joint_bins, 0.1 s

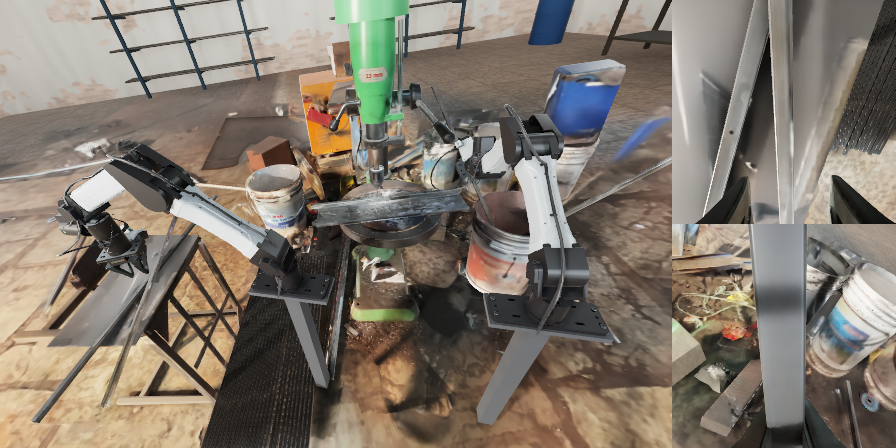R joints 7 147 95 31 -1 -25, 659 -200 26, 92 13 -36, 28 -88 39, 13. L joints 94 137 115 -67 0 67, -28 748 29, 0 1 -100, 45 -90 -1, 39. Camera -418 -6 569, 75 25 -62, 23 -97 -12

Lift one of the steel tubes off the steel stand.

128 130 128 129 128 128 0 128 129 128 130 128 128 103
